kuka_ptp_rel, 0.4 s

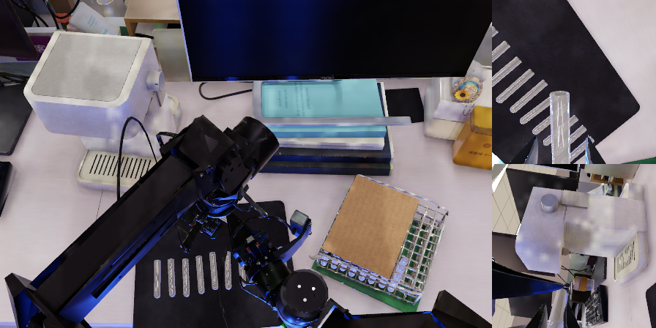R joints 51 110 43 72 18 80, 346 55 170, 83 56 5, 13 -10 -99, 10. L joints -38 117 120 -84 -18 -97, 360 84 178, 26 15 -96, 84 -52 15, 29. Camera 3 -1 866, 54 4 -84, 2 -100 -4

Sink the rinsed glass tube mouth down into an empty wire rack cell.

R: PTP_REL {A1 -3.49, A2 -7.43, A3 -5.02, A4 -5.46, A5 -8.70, A6 -5.93}
R: GRIP(4.1)
L: PTP_REL {A1 0.67, A2 -0.36, A3 -0.39, A4 0.31, A5 0.09, A6 1.40}
L: GRIP(29.3)
